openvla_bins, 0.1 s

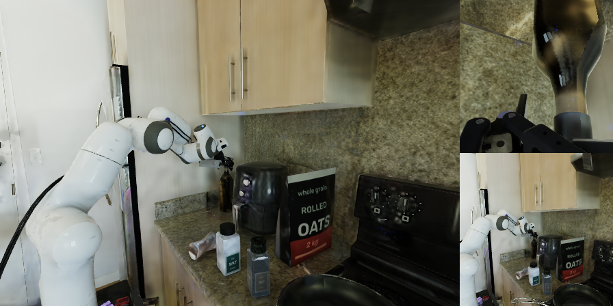R -26 99 1292, 36 65 67, -85 -6 52, 89. Camera 530, -2 -99 -14

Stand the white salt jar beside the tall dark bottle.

127 128 120 126 129 129 255
